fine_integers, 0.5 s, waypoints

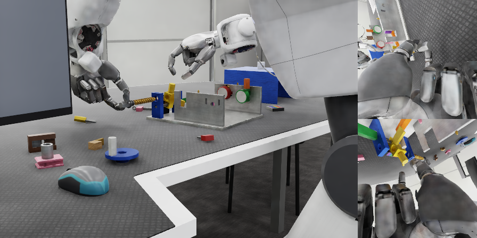R 463 1 128, 14 51 -85, -97 -9 -22, 26, tips -51 -79 196, -48 -112 195, -28 -79 94, -8 -80 88, 11 -86 81. L 466 204 66, -66 -39 -64, 66 10 -74, 12, tips -45 88 187, -46 111 189, -26 85 90, -5 87 85, 13 92 75. Camera -397 926 251, 67 -72 -20, -73 -68 0
46327,91,12765,-19844,17041,3216,2631,-5125,-7877,19555,-4836,-11233,19522,-2813,-7878,9425,-754,-8029,8833,1133,-8634,8094,46644,20404,6572,-15550,-20700,11166,1236,-4548,8813,18680,-4568,11145,18906,-2647,8460,9034,-496,8710,8465,1267,9230,7514

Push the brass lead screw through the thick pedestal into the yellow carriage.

47396,2115,9454,-19960,17395,3808,2854,-5121,-7890,19552,-4835,-11230,19521,-2806,-7866,9438,-754,-8029,8833,1133,-8634,8094,46645,20401,6574,-15548,-20700,11161,0,-4547,8812,18680,-4575,11160,18912,-2647,8460,9035,-496,8710,8466,1267,9230,7514
